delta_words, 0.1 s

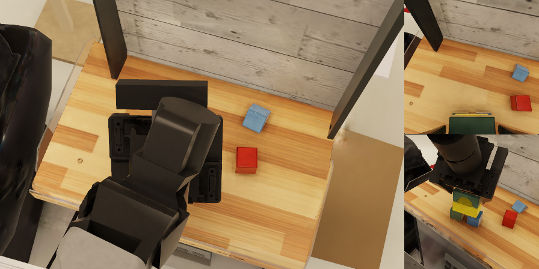R -40 671 211, 1 77 64, 100 0 -2, 74. Camera 753, 0 93 36, 100 0 0

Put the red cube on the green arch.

R left 1 up 25 near 9 tipaway 0
